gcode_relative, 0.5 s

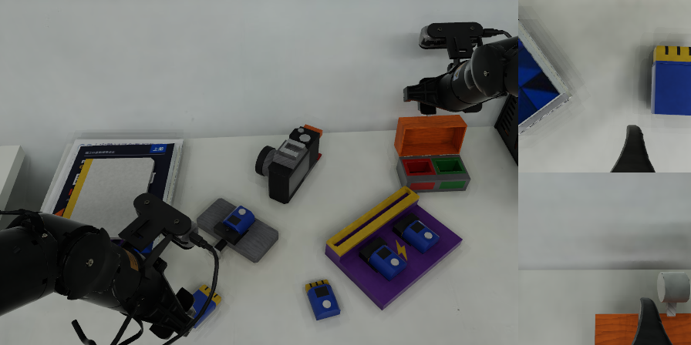R 577 -243 119, 65 1 -76, 1 -100 0, 40. L 256 164 75, 26 -19 -95, -61 -79 -1, 54. Camera 6 29 581, 67 3 -74, 0 -100 -4

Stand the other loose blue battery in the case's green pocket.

T1 G91 G1 X0.0 Y0.0 Z0.0 A0.0 B0.0 C0.0 S40.5
T2 G91 G1 X2.8 Y-6.9 Z-11.2 A1.4 B2.5 C-2.1 S53.6
